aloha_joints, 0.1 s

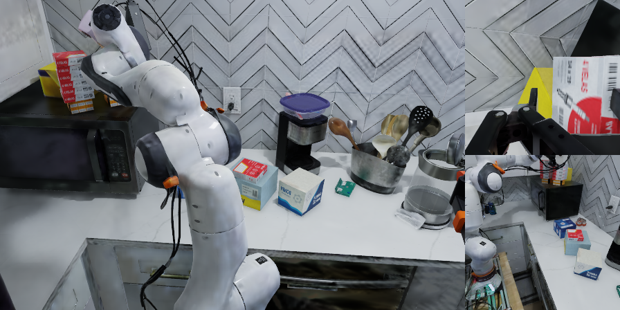R joints 36 11 -9 -75 -22 147 -73, 724 349 519, 87 19 -46, -41 -25 -88, 74. Camera -502 21 835, 86 -5 -51, -5 -100 1
[0.625, 0.194, -0.154, -1.309, -0.376, 2.566, -1.278, 0.84]

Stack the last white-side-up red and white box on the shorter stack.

[0.628, 0.163, -0.153, -1.350, -0.387, 2.580, -1.268, 0.84]
